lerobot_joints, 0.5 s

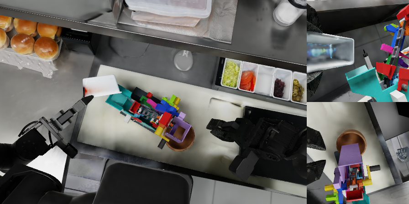R joints -38 -89 46 -133 7 -24 51, 305 -171 282, 10 51 -85, 38 77 51, 21. L joints 45 97 -28 -130 -45 44 52, 337 257 245, 82 -57 -3, 19 32 -93, 73. Camera 153 -9 1110, 23 6 -97, 23 -97 0
{"right_j1.pos": -37.6, "right_j2.pos": -89.2, "right_j3.pos": 46.4, "right_j4.pos": -133.2, "right_j5.pos": 6.6, "right_j6.pos": -24.0, "right_j7.pos": 50.8, "right_grip.pos": 22, "left_j1.pos": 44.8, "left_j2.pos": 96.8, "left_j3.pos": -28.2, "left_j4.pos": -129.6, "left_j5.pos": -44.9, "left_j6.pos": 43.7, "left_j7.pos": 52.2, "left_grip.pos": 77}

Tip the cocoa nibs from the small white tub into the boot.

{"right_j1.pos": -37.6, "right_j2.pos": -89.2, "right_j3.pos": 46.4, "right_j4.pos": -133.2, "right_j5.pos": 6.6, "right_j6.pos": -24.0, "right_j7.pos": 50.8, "right_grip.pos": 23, "left_j1.pos": 39.6, "left_j2.pos": 98.6, "left_j3.pos": -30.4, "left_j4.pos": -128.6, "left_j5.pos": -21.1, "left_j6.pos": 27.5, "left_j7.pos": 63.3, "left_grip.pos": 62}
